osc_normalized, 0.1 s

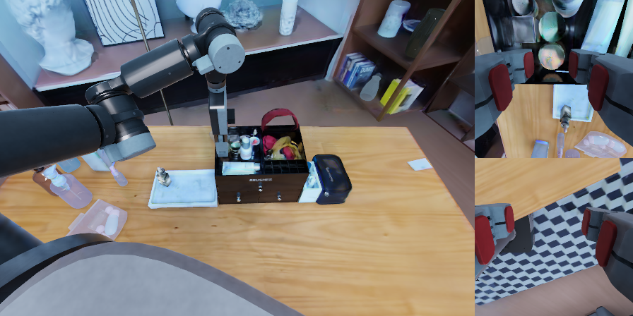R 334 -437 281, -2 -1 -100, -5 -100 2, 104. L 519 319 191, 11 6 -99, -89 -45 -13, 58. Base. Head 27 52. Camera 73 36 790, 55 28 -79, 45 -89 -1

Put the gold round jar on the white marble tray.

[0.000, 0.000, 0.000, 0.000, 0.000, 0.000, -0.97, 0.003, -0.005, -0.035, 0.000, 0.000, 0.000, -0.12, 0.000, 0.000, 0.000, 0.000, 0.000]
